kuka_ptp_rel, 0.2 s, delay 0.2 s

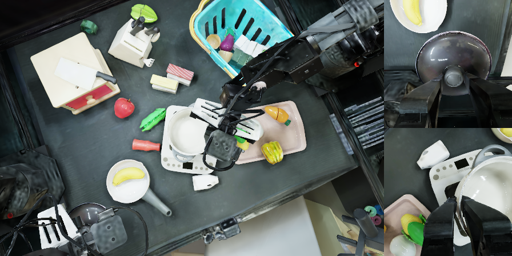R joints 3 3 26 32 34 -62, -91 -35 119, -33 46 -82, 74 67 8, 2. L joints -41 -19 32 0 77 -43, -160 293 167, 0 0 -100, -100 -1 0, 26. Camera -105 26 714, 11 -6 -99, -40 -92 1

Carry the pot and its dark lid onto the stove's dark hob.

R: PTP_REL {A1 0.35, A2 0.37, A3 0.85, A4 -0.69, A5 -1.93, A6 -0.22}
R: GRIP(0.0)
L: GRIP(0.0)
